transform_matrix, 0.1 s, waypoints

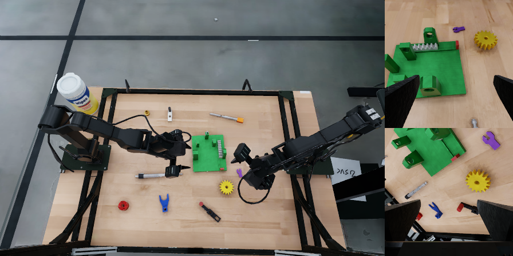R -81 -163 170, 4 55 -83, -57 -67 -48, 80. L -28 40 136, -3 -76 -64, -100 3 0, 78. Camera -290 17 1021, 41 1 -91, 1 -100 0
right matrix: 0.821 -0.569 0.045 -0.081 -0.495 -0.670 0.553 -0.163 -0.285 -0.476 -0.832 0.170; gripper: 0.080
left matrix: -0.020 -0.999 -0.025 -0.028 -0.644 0.032 -0.765 0.040 0.765 0.001 -0.644 0.136; gripper: 0.078

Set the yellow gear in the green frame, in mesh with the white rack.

right matrix: 0.923 -0.353 0.156 -0.097 -0.386 -0.828 0.407 -0.150 -0.015 -0.435 -0.900 0.148
left matrix: -0.018 -1.000 -0.025 -0.027 -0.642 0.031 -0.766 0.039 0.767 0.002 -0.642 0.135; gripper: 0.079
